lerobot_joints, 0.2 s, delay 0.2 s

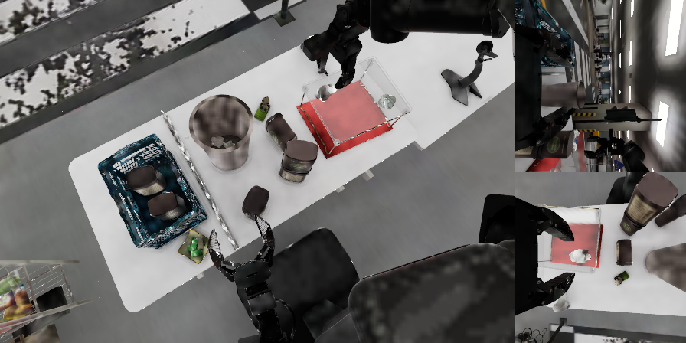R joints 64 -139 -35 -74 -41 14 56, 540 -374 233, 1 1 -100, 100 -3 1, 76. L joints 51 12 -15 -131 -9 -18 9, 317 106 293, 97 -23 5, -22 -97 -5, 97. Camera 208 104 956, 25 -16 -95, -54 -84 0
{"right_j1.pos": 64.4, "right_j2.pos": -138.8, "right_j3.pos": -35.1, "right_j4.pos": -74.1, "right_j5.pos": -41.3, "right_j6.pos": 14.5, "right_j7.pos": 56.2, "right_grip.pos": 79, "left_j1.pos": 51.2, "left_j2.pos": 12.5, "left_j3.pos": -15.4, "left_j4.pos": -130.6, "left_j5.pos": -9.4, "left_j6.pos": -18.0, "left_j7.pos": 8.8, "left_grip.pos": 100}

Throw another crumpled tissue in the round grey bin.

{"right_j1.pos": 67.1, "right_j2.pos": -139.3, "right_j3.pos": -35.1, "right_j4.pos": -72.1, "right_j5.pos": -40.7, "right_j6.pos": 13.1, "right_j7.pos": 55.3, "right_grip.pos": 79, "left_j1.pos": 51.2, "left_j2.pos": 12.5, "left_j3.pos": -15.4, "left_j4.pos": -130.6, "left_j5.pos": -9.4, "left_j6.pos": -18.0, "left_j7.pos": 8.8, "left_grip.pos": 100}
